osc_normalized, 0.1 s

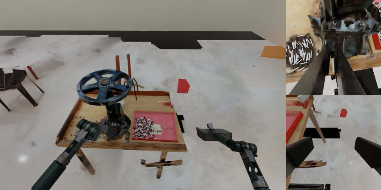R 597 -400 67, 74 2 -67, 1 -100 -1, 80. L 585 230 83, 48 -11 -87, -21 -98 0, 6. Base. Camera 103 0 825, 73 0 -68, 0 -100 0

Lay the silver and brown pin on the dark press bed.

[0.000, 0.000, 0.000, 0.000, 0.000, 0.000, -1.00, -0.005, -0.029, 0.004, 0.006, -0.001, -0.006, 0.95, 0.000, -0.001, -0.002]
